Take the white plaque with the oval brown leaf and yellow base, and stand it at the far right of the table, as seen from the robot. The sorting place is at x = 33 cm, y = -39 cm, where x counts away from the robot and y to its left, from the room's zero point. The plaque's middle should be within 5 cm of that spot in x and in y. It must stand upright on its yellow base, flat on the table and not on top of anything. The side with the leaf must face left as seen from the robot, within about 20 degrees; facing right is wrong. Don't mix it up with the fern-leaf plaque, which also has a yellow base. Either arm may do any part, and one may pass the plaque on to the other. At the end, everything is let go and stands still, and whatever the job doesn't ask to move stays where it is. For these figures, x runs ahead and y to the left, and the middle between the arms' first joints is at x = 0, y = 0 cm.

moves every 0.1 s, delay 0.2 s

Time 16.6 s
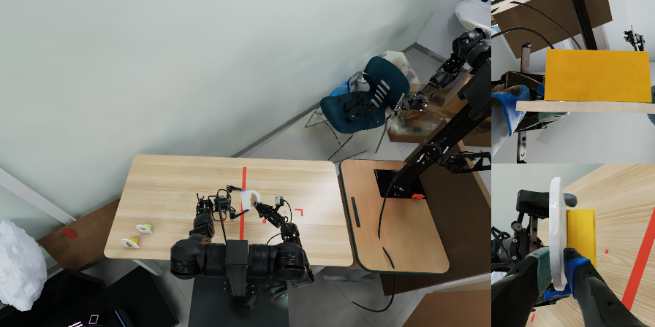C557 R512780378428514568550578538006e554754291 L506786382597511521484467593088e459748328

R501500500500500500495
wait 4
L500500500500500500514
L500500500500500500508
L500500500500500500507
hold
hold
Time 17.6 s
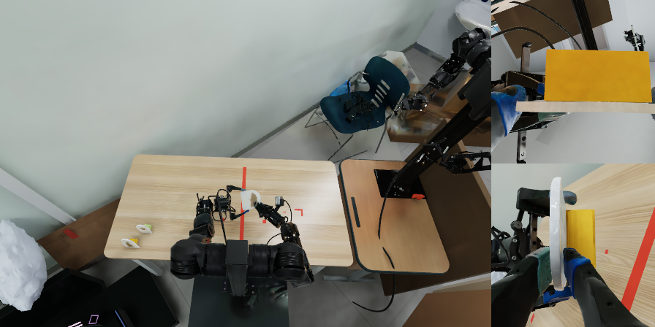C557 R512780378428514568550577538006e554754291 L506786382597511521484467593094e459748328

hold
L488499497
L476498494
L468499493
L464500493
R504498497500501498495 L473500494
R509497495499501497495 L482501495
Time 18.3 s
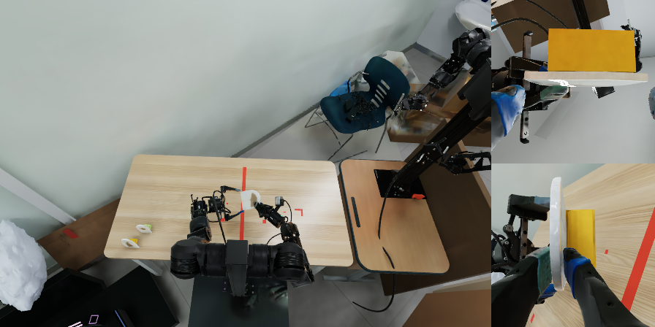C557 R512780378428514568550577538006e555753290 L496784380597509521483467593094e456750325

R523498492498504490495 L492501497
R536499493496507484495 L496502498
R551501493495508479495 L499502499
R559504494495509477495
R565508496495509476495
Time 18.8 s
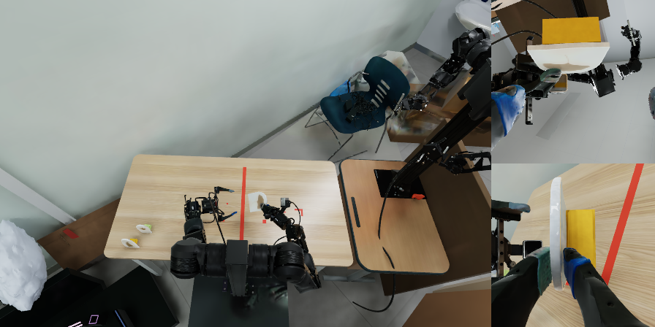C557 R525780375438530572567568529006e561749285 L492784379597510521484466593094e453751323

R564509496494508477495
R566511497494509478495
R565512497495509479495
R565516497495508479495
R567520496494509479495
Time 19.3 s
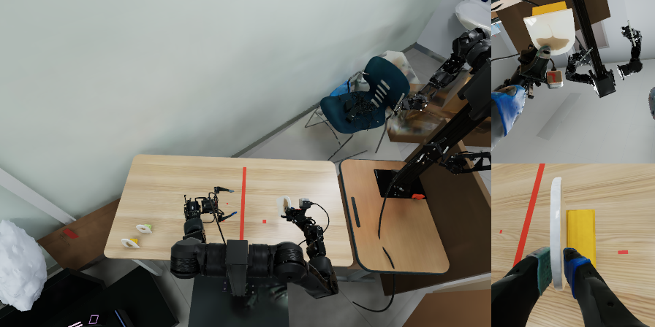C557 R553784373463555575590542514006e571742281 L492784379597511521484466593094e453751323

R563522497495509481495
R558522497495508482495
R547523498496506487495
R538525498497505491495
R525525498499503496495
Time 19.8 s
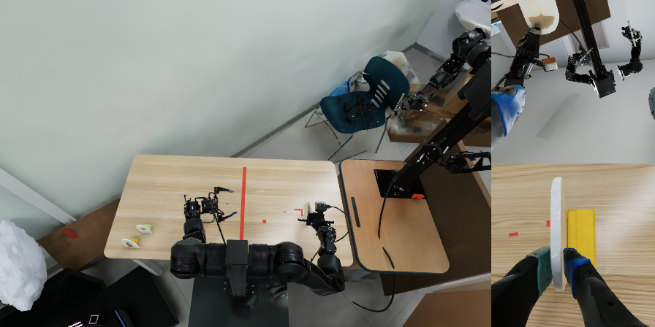C557 R585795371495570572599510498006e574739284 L492784379597511521484467593094e453751323

R516524498
R507519498
R504513499
R501508501
R500508500
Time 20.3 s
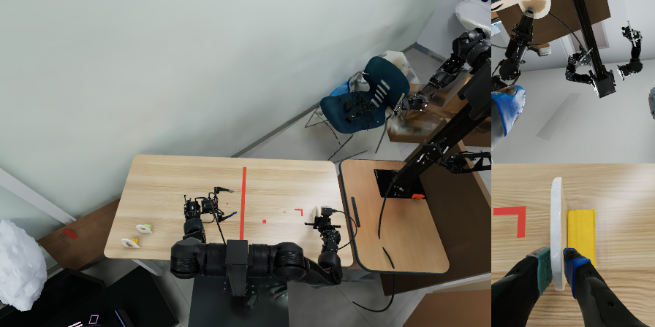C557 R593804370499570571600506495006e573741289 L492784379597511521484467593094e453751323

R499507498
R498507497
R498506497
R498506497
R498505497
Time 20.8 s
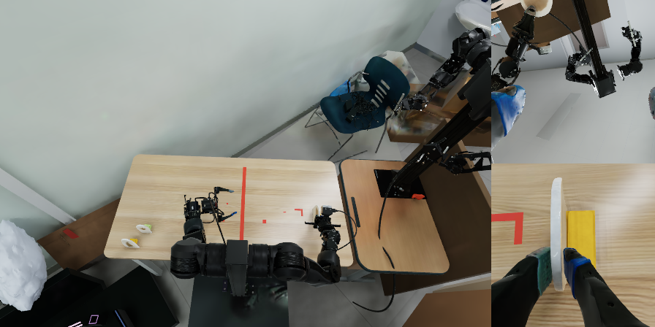C557 R593804372499568573600506495006e573741290 L492784379597511521484467593094e453751323

R498505497
R498505497
R498505497
R498504497
R499504497498499500540
R498504497498499500540
R500501499500500500531
R502496502501500499511
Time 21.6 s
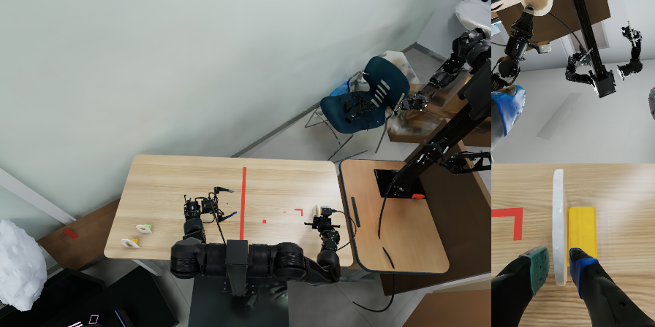C557 R592807370499571571600506496034e573742290 L492784379597511521484467593094e453751323

R502497502
R502497502
R501498502
hold
R501494496
R501490491
R501479483500500500517
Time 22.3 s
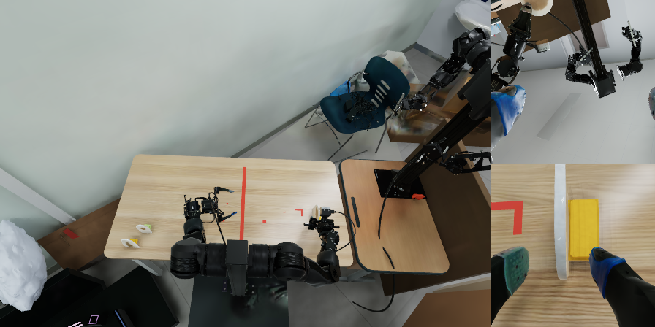C557 R592806370499571571600505496045e573740288 L492784379597511521484467593094e453751323

R500469478501500501517
R501462478501500500527
R499461479500499500518
R498470486500499500526
R498480492500499500518
